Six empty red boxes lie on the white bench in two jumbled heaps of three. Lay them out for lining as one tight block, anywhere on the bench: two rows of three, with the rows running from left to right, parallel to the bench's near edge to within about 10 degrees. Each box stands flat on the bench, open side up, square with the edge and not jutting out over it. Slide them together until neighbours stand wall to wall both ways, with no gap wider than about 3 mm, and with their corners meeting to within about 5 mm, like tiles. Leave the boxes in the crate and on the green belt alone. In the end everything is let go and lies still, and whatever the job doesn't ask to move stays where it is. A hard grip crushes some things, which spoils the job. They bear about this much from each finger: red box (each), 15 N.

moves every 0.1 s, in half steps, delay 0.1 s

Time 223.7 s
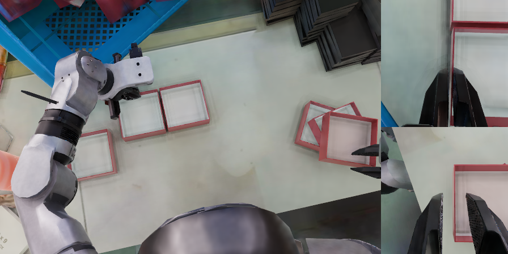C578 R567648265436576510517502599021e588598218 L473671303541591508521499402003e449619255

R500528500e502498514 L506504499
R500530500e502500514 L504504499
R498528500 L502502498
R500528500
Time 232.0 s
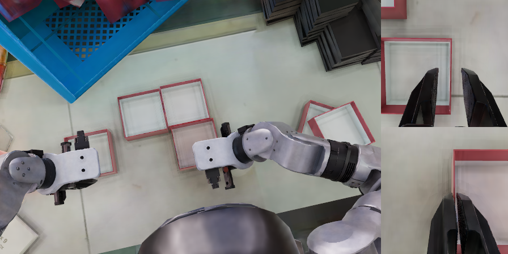C578 R502672266437577486478501598002e571628257 L454667262543590507518499402022e427604218

R496504497 L493540495
L493526495498500502484
L493516495498500502484
L495508493498500502492
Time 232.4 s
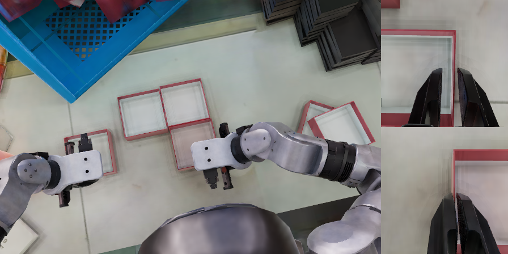C578 R501672266438577485478501598002e571629257 L453672262542590508519500402004e427607219

L497506491
L497506493
L497506493
L497506493
R500502500500500502519 L497506491502498502500
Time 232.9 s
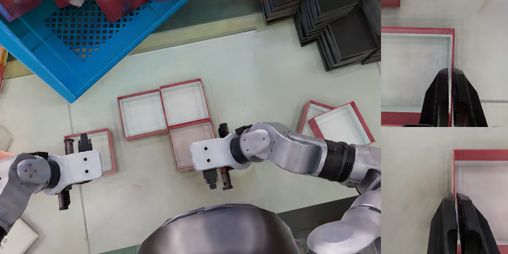C578 R501672266437577486478501598002e571629257 L453672262542590508518500402003e427607219

R500502500500500502519 L499506492506498503500
R500498500500500502512 L499506492508498503500
L499506492510500503500
R500476498 L497486491502500500500
